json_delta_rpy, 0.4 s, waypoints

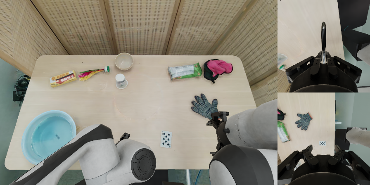R 322 -244 306, -3 -1 -100, -100 -2 3, 85. L 272 91 123, 10 32 -94, -96 28 0, 14. Camera 277 5 797, 36 2 -93, 7 -100 1

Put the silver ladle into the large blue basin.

{"left": {"position": {"x": 68.4, "y": 110.3, "z": 7.1}, "rotation": {"roll": 0.2, "pitch": 0.1, "yaw": 26.4}, "grip": 0.00}}
